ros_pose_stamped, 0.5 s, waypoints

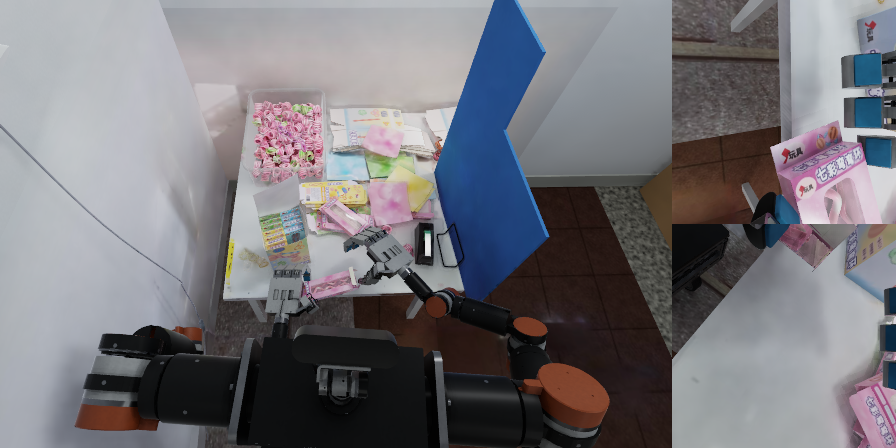R 446 -56 111, -12 29 -95, -99 -14 8, 97, tips -100 -48 145, -136 -164 143, -106 -178 142, -81 -199 138. L 358 117 68, 11 -22 -97, 86 50 -1, 55, tips -100 57 140, -114 138 143, -77 138 136, -47 148 130. Camera -85 13 1311, 50 2 -86, 6 -100 2
right_pose: {position: {x: 0.4462, y: -0.0563, z: 0.1109}, orientation: {x: -0.743, y: 0.650, z: 0.144, w: 0.071}}
right_gripper: {position: 0.0970}
right_thumb: {thumb_x: -0.1003, thumb_y: -0.0482, thumb_z: 0.1451}
right_index: {index_x: -0.1363, index_y: -0.1641, index_z: 0.1434}
right_middle: {middle_x: -0.1059, middle_y: -0.1778, middle_z: 0.1416}
right_ring: {ring_x: -0.0805, ring_y: -0.1988, ring_z: 0.1383}
left_pose: {position: {x: 0.3583, y: 0.1172, z: 0.0682}, orientation: {x: 0.493, y: 0.861, z: -0.067, w: 0.103}}
left_gripper: {position: 0.0548}
left_thumb: {thumb_x: -0.1005, thumb_y: 0.0571, thumb_z: 0.1402}
left_index: {index_x: -0.1137, index_y: 0.1383, index_z: 0.1428}
left_middle: {middle_x: -0.0767, middle_y: 0.1380, middle_z: 0.1365}
left_ring: {ring_x: -0.0470, ring_y: 0.1483, ring_z: 0.1304}

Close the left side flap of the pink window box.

right_pose: {position: {x: 0.4460, y: -0.0533, z: 0.1101}, orientation: {x: -0.742, y: 0.650, z: 0.145, w: 0.071}}
right_gripper: {position: 0.1011}
right_thumb: {thumb_x: -0.1002, thumb_y: -0.0483, thumb_z: 0.1451}
right_index: {index_x: -0.1362, index_y: -0.1639, index_z: 0.1434}
right_middle: {middle_x: -0.1058, middle_y: -0.1776, middle_z: 0.1416}
right_ring: {ring_x: -0.0804, ring_y: -0.1986, ring_z: 0.1384}
left_pose: {position: {x: 0.3583, y: 0.1171, z: 0.0682}, orientation: {x: 0.494, y: 0.861, z: -0.067, w: 0.103}}
left_gripper: {position: 0.0540}
left_thumb: {thumb_x: -0.1007, thumb_y: 0.0568, thumb_z: 0.1404}
left_index: {index_x: -0.1141, index_y: 0.1391, index_z: 0.1429}
left_ring: {ring_x: -0.0470, ring_y: 0.1482, ring_z: 0.1304}
